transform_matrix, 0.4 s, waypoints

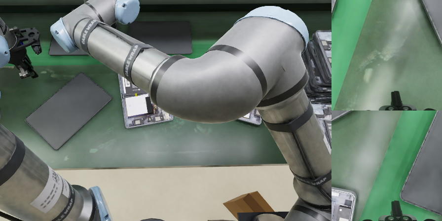R 653 178 49, 0 -1 -100, 93 37 -1, 0. L 543 450 47, 0 0 -100, -93 -37 0, 0. Camera 80 -4 747, 41 -2 -91, -2 -100 1
right matrix: -0.370 0.929 -0.004 0.653 0.929 0.370 -0.005 0.178 -0.003 -0.006 -1.000 0.049; gripper: 0.000
left matrix: 0.375 -0.927 -0.002 0.543 -0.927 -0.375 -0.003 0.450 0.002 0.003 -1.000 0.047; gripper: 0.000

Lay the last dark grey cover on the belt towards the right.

right matrix: -0.436 0.900 -0.005 0.636 0.900 0.436 -0.006 0.183 -0.003 -0.007 -1.000 0.050
left matrix: 0.440 -0.898 0.006 0.507 -0.898 -0.440 -0.001 0.446 0.004 -0.004 -1.000 0.048
